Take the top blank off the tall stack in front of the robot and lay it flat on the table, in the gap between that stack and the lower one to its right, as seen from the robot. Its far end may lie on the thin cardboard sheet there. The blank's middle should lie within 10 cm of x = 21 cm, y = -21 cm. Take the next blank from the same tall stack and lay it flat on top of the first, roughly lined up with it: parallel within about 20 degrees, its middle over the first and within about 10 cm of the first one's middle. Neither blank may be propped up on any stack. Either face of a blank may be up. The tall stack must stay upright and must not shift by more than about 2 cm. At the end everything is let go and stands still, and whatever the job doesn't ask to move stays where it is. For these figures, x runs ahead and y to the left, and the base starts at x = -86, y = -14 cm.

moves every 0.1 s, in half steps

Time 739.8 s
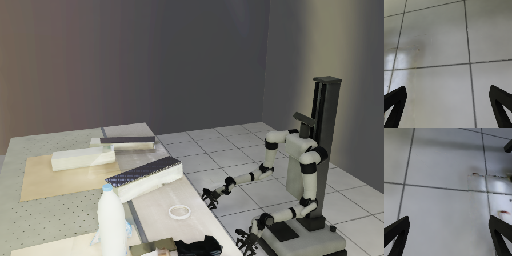C520 R515844786428567486462479590089e627788820 L563840656435565460465522591090e669787708

R509460504 L501454509493508497500 B500500499
R523424513 L500406517483518495500
R525402518 L499382523479524494500
R527408525 L504386519480522492500
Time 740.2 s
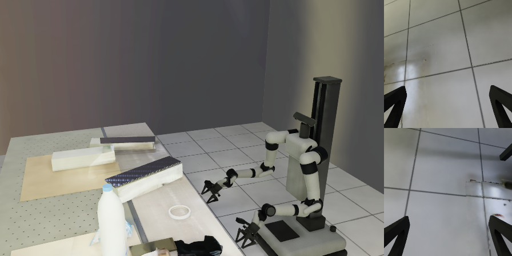C520 R518826786427566484461479590089e629788824 L563822660433563461477532592090e675785702

R533418532 L506390517480522492500
R530414527e515504512 L501382520479522494500
R527410524e508502507 L502382518479522494500
R528410522 L502382518479522494500
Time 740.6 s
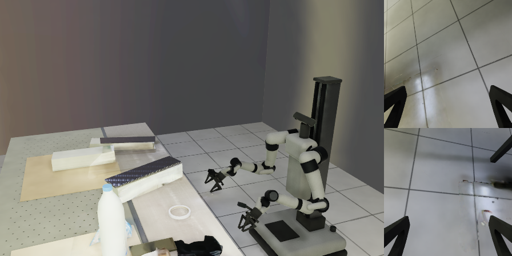C520 R524807789427567485462478590089e631788827 L565800664430561463493545589090e678778691

R527410519 L502384518479522494500
R524406522 L501382520479522494500
R521400519 L503382520479522494500
R521398519 L503382520479522494500
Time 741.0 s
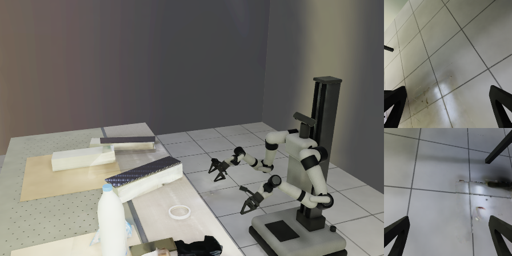C520 R530788792428568485461479590089e628785829 L565777668427559465508558581090e678764679

R521400517 L503384520479522494500
R519398522 L503382520480522492500
R518396526500496504500 L505378521480522492500
R514432520504502501500 L502412511486512497500
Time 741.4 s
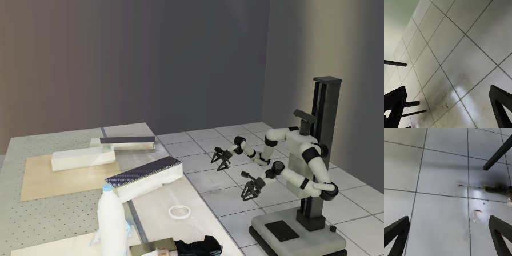C520 R533769794426565482460479589089e624775835 L566756672425557468522568570090e679744671

R508470512506508496500 L500458504496504500500e509420493
R510462506500500494500 L503446514493510495500e510400487
R510460513500502494500 L506448502491506495500
R506472517505508498500 L496452499493504502500
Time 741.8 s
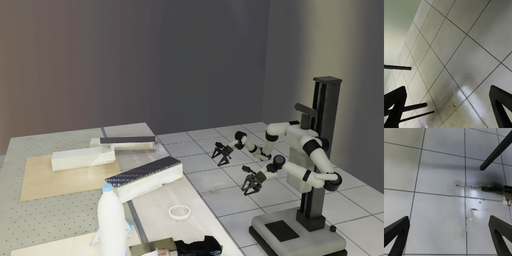C520 R535763795427567483460479590089e625767836 L567751673425559469527569567090e681730669

R508454512502502494500 L498432512491510501500
R512460509500502494500 L503448510493508497500e505406491
R505468515504506501500 L500460500494504500500e504416495
R509488505 L496476499
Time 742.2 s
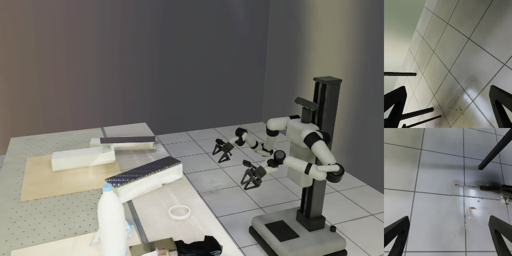C520 R535757795428567484461479590089e627758836 L566743676423557472530572562090e682717668

R512460513502500494500 L501442503493506497500
R509458516501502496500 L502444507492506499500
R505464515502504505500 L497452503493504502500e499420497
R507450516501500496500 L498434512490510498500e498394493
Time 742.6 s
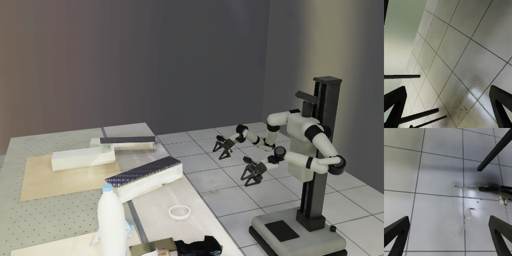C520 R537752795429568483460481590089e631748839 L567738677423558472535573558090e682704668

R516466513503500493500 L500438504492508499500
R504466512503506503500 L494442493494504504500
R507486509504506506500 L496474499
R515464512502500494500 L503448510491508496500
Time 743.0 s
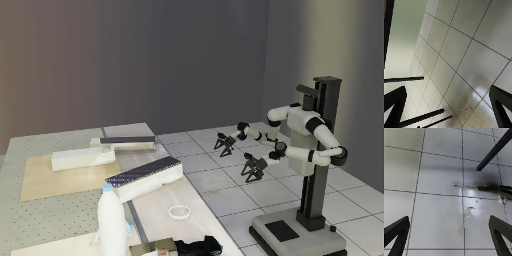C520 R539748796429568484461481590089e635739841 L568732677423558473538575554090e683691667

R513460516504500495500 L500444511492508499500e494410498
R505462515504504506500 L494450504495504502500e491420501
R506448513503502499500 L495426502489508500500
R516464513502500494500 L497438507492508499500
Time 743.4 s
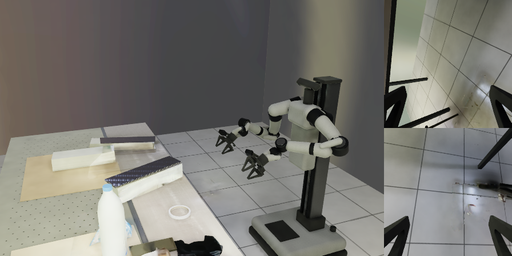C520 R541741797430569483460481590089e638728843 L568725678423558474542577548090e682678667

R508464512502504505500 L493450508495506502500
R507450516503502499500 L498430512491510501500e496410500
R517464511502500494500 L502446511493508497500e494414500
R509464514504506506500 L493448497494502504500
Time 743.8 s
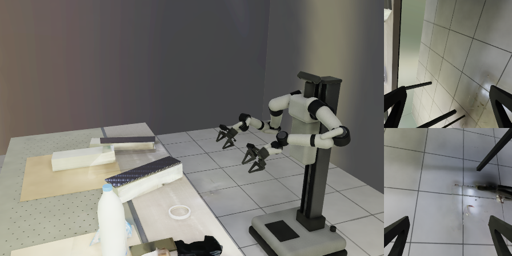C520 R541733798428568483461480590089e640718845 L568716680422558476545578543090e682665667

R507450516503502499500 L490422505488508504500
R519466512502500494500 L499444513493510497500
R509464516507506505500 L497460507496506499500e492434503
R507450516503502499500 L496428509491510501500
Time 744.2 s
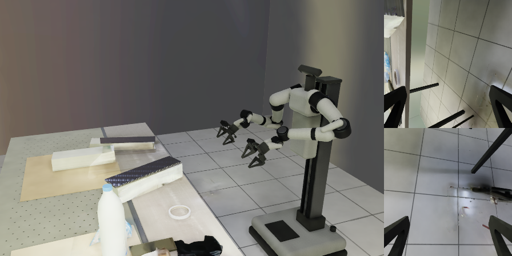C520 R542727799427567485462478590089e642709847 L568710681422558477548579538090e681656667

R518462509500500496500 L498436510491508501500
R509462516504506506500 L491446507494506504500
R510452513503500499500 L495432513492510499500
R520464510502500494500 L501448513493508497500
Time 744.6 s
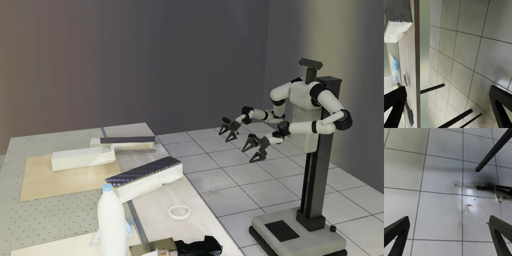C520 R546721799429569483460481590089e646697848 L569701682422558478551581530090e681644668

R509462516507506505500 L497458507496506500500e489438502
R508450512501502498500 L495430513492510499500e493416502
R517462511500502496500 L498438510492508499500
R508464518507506505500 L488442504494506504500
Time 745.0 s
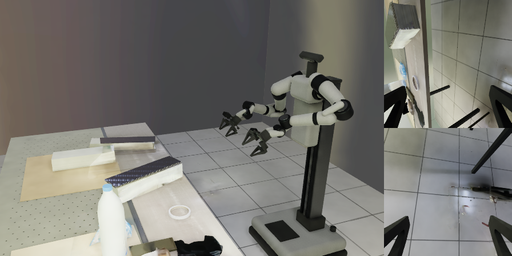C520 R546713800428567484461480590089e647687850 L569693684421558479553581524090e680632668

R510456513501500498500 L495430513491510501500
R516462508500500496500 L500446511492508499500
R507464516506504502500 L496460509496506500500
R509454510501498496500 L496432511490510498500
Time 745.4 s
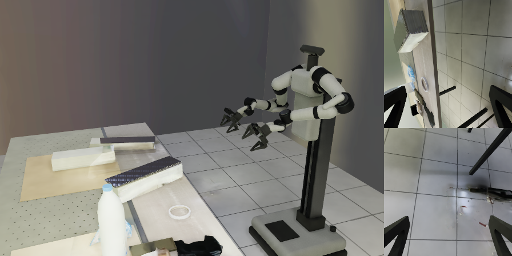C520 R549707800429568483460481590089e650677851 L569686685421558480555581517090e680623668

R515462512501502498500 L498442512492510499500
R509466514507506505500 L495458507
R515490506504504500500 L493476502
R510498506 L497486503
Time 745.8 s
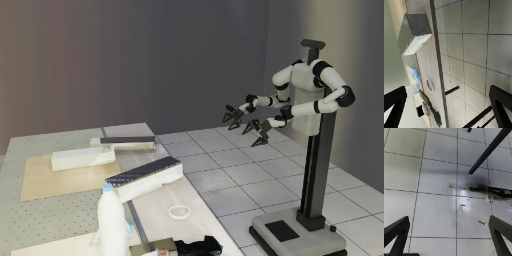C520 R551702801428568485461479590089e652670851 L570680686421558481557581513090e679616668

R500496511 L493490506
R498500510 L494492504
R498502510 L496494505
R498500510 L497496501
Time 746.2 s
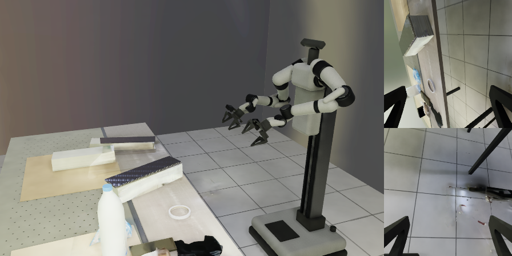C520 R550702801428568485461479590089e652670851 L569680686420558482556582513090e679616668

R501500509
R500500506
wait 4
B505500500
B510499500
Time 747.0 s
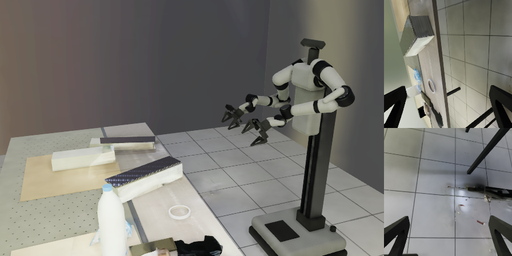C520 R550701802428567486462478590089e652670851 L569680687420557482556582513090e679616668

B514499500
B518498500
B519498500
B519497499
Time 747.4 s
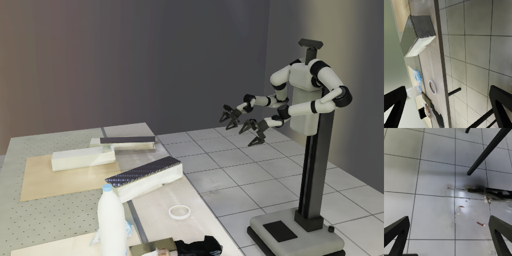C520 R546701801428568486462478590089e648670849 L565680685420557482556582513090e675616667

B519497500
B519497500
B519497500
B519497500
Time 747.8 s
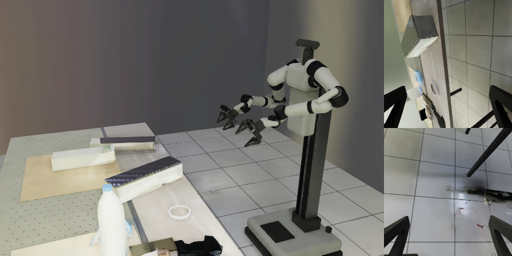C520 R541701799428568486462478590089e644670848 L560680684420557482556582513090e670616666

B519497500
B519497500
B519497500
B519497500
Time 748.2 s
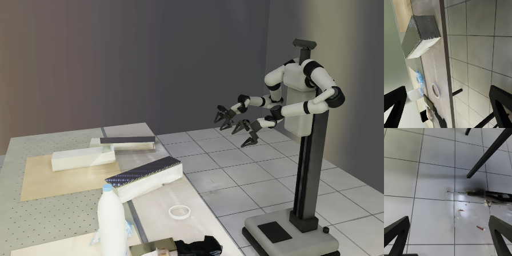C520 R536701798428568486462478590089e639670847 L555680683420557482556582513090e665616665

B519497500
B519498500
B519498500
B519498500
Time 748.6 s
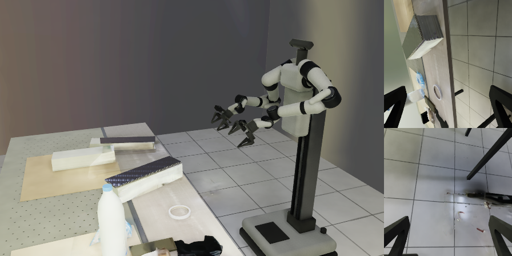C520 R532701797428568486462478590089e634670846 L551680681420557482556582513090e661616663

B519497500
B519497500
B519497500
B519497500
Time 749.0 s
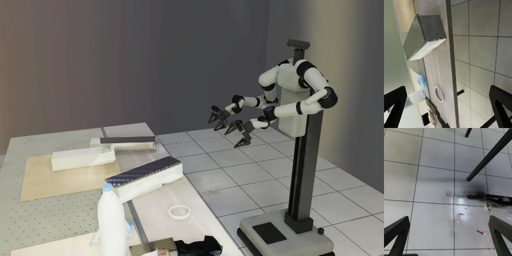C520 R527701795428568486462478590089e629670844 L546680680420557482556582513090e656616662

B519497500
B519497500
B519497500
B519497500
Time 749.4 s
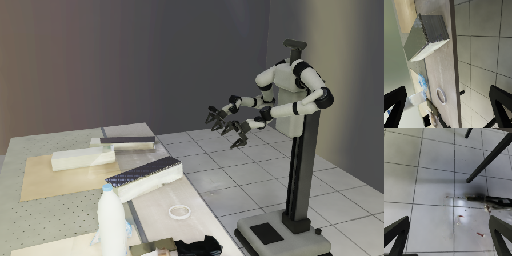C520 R522701794428568486462478590089e625670843 L541680679420557482556582513090e651616661

B519497500
B519497500
B519497500
B519498500
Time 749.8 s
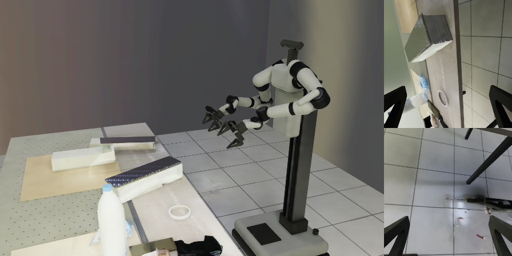C520 R517701793428568486462478590089e620670842 L536680678420557482556582513090e646616659

B519498500
B519498500
B519497500
B519497500
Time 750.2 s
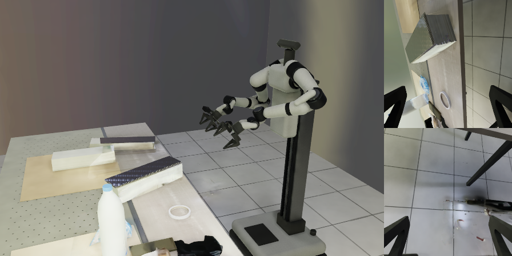C520 R513701792428568486462478590089e615670840 L532680676420557482556582513090e642616658

B519497500
B519497500
B519497500
B519497500
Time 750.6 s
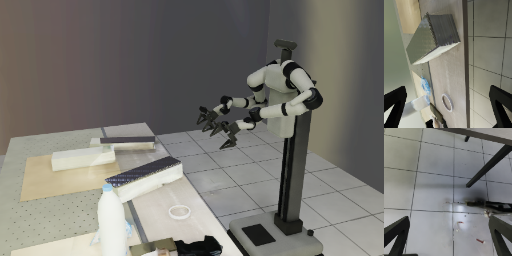C520 R508701790428568486462478590089e610670839 L527680675420557482556582513090e637616657

B519497500
B519497500
B519497500
B519497500
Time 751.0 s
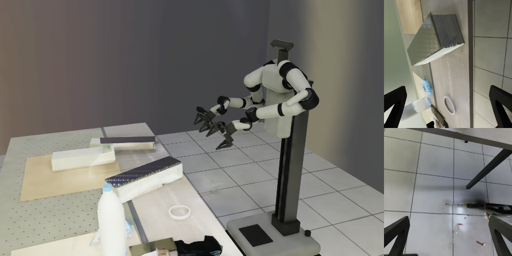C520 R503701789428568486462478590089e606670838 L522680674420557482556582513090e632616656

B519497500
B519498500
B519498500
B519498500
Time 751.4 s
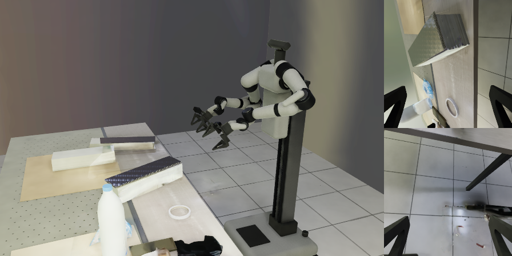C520 R499701788428568486462478590089e601670837 L517680672420557482556582513090e628616654

B519497500
B519497500
B519497500
B519497500
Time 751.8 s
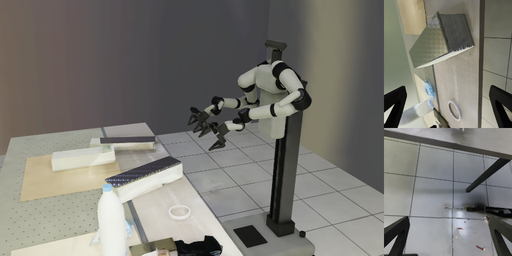C520 R494701787428568486462478590089e597670836 L513680671420557482556582513090e623616653

B519497500
B519497500
B519497500
B519497500
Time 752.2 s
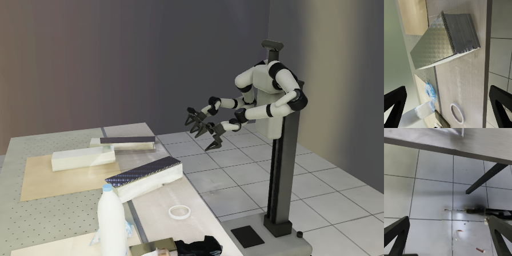C520 R489701785428568486462478590089e591670834 L508680670420557482556582513090e618616652

B519497500
B519497500
B514498500
B509499500
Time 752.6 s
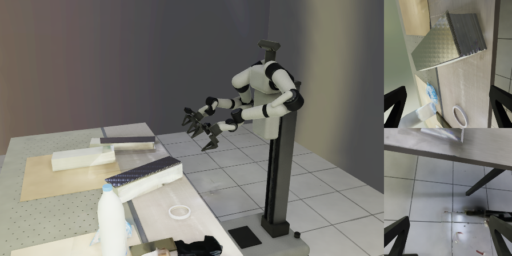C520 R485701784428568486462478590089e587670833 L504680669420557482556582513090e614616651

hold
hold
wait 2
L483510504502488494500
L467520508502476488500
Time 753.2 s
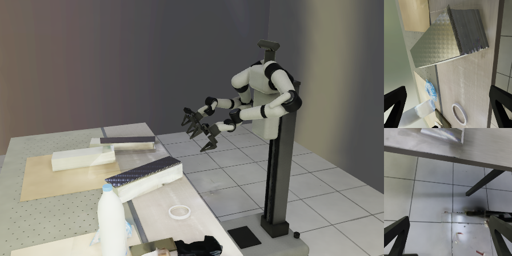C520 R484701784428568486462478590089e587670833 L502681668423559477557581516090e610618651

L456528519506472485500
L453524522508474486500
L451524520510472487500
L452522518509472488500
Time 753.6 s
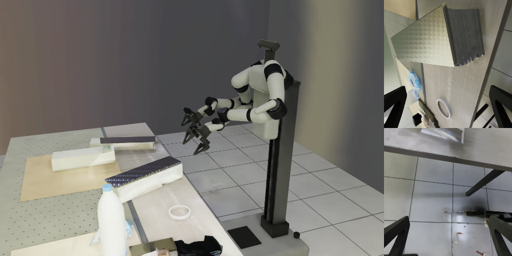C520 R484701784428568486462478590089e587670833 L493687670435567464559574531090e595629657

L451526520509472488500
L453528520511472487500
L448530516511472487500
L450528513511476489500
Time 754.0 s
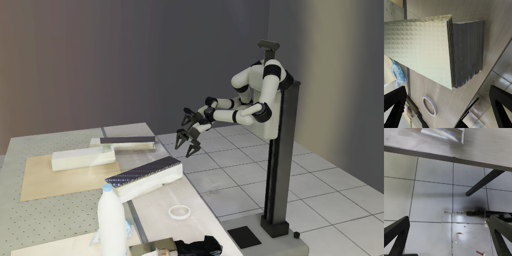C520 R484701784428568486462478590089e587670833 L483694671448573456557568546090e581635667

L466520510509484493500
L474514501506492496500
L479516488503494497500
L482518485
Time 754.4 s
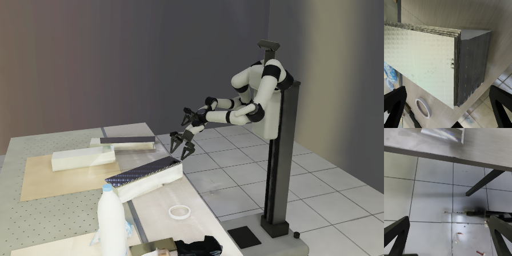C520 R484701784428568486462478590089e587670833 L478697670453575455555566552090e575637673

L484514492
L486512497
L489508496503498497500
L491508496
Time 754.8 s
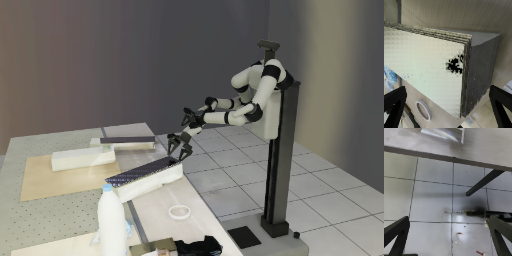C520 R484701784428568486462478590089e587670833 L475699668454576454555565552090e573637675

L490508498
L491508496
L493508497
L496504499
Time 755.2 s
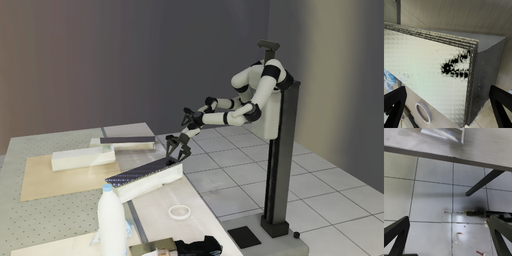C520 R484701784428568486462478590089e587670833 L473701667454576454555565553090e572638676

hold
hold
hold
L500518504
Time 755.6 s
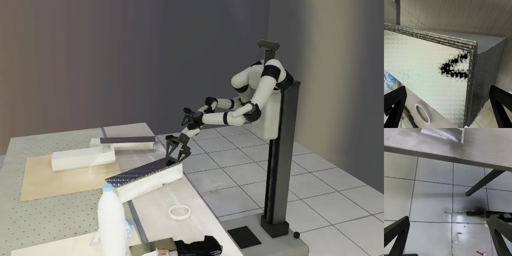C520 R484701784428568486462478590089e587670833 L473701667454576455555565553090e571638677

L502538505
L504548506
L505544504
L499524502
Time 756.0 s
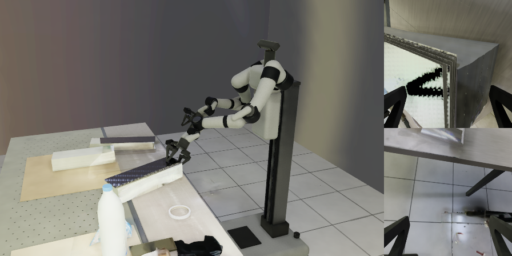C520 R484701784428568486462478590089e587670833 L472707667453576455555565553090e571641679

L503520503
L512518507
L517516511
L528516522
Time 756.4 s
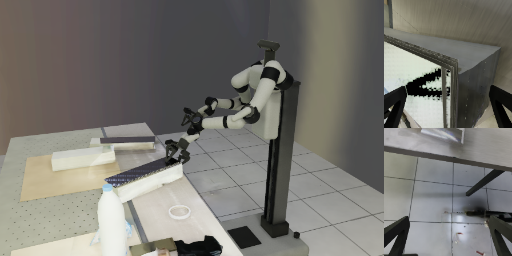C520 R484701784428568486462478590089e587670833 L472707668452575454554566552090e571642680

L538518528
L536518523
L533518515502498494500
L529516514
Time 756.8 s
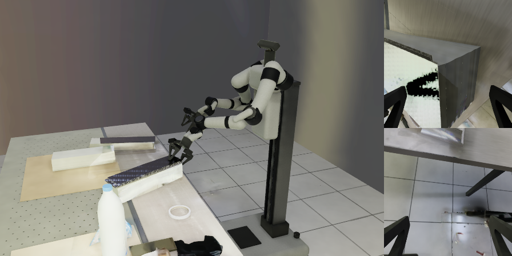C520 R484701784428568486462478590089e586670833 L476707672452575455554566552090e573643678

L529516514
L530518512
L527518513
L527518513
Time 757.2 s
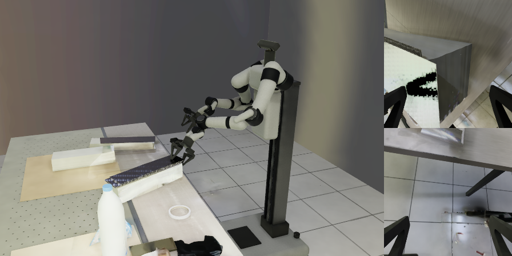C520 R484701784428568486462478590089e586670833 L478708674452575455554566552090e575644678

L527518513
L524518509
L519518505
L516516502
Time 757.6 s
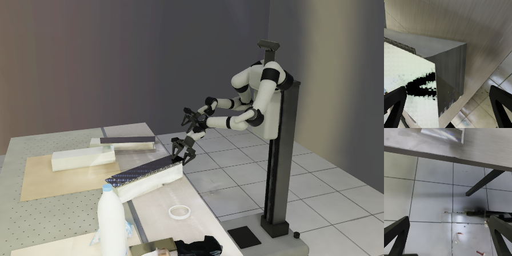C520 R484701784428568486462478590089e586670833 L479708675452575455554566552090e575645678

L516516502
L516516504
L516516502
L514514503
L512512503
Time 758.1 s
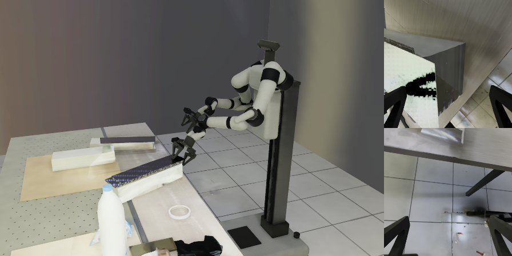C520 R484701784428568486462478590089e586670833 L480708676452575455554566552090e576645678

L512512503
L505494498493498506460
L499476491483498515460
L496472488483498517460
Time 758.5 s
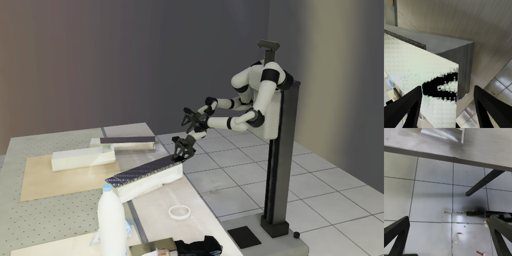C520 R484701784428568486462478590089e586670833 L479705675447569450549573548048e576646678

L492470486483500517460
L493472484486500514461
L495476485487498510476
L504494491495498502490
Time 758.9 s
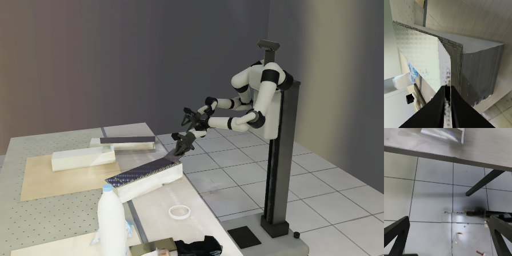C520 R484701784428568486462478590089e586670833 L476697673440556443540583540006e577647678

L509506495498498499495
L507466494495498502500
L501424492490498509500
L487396484480500518500
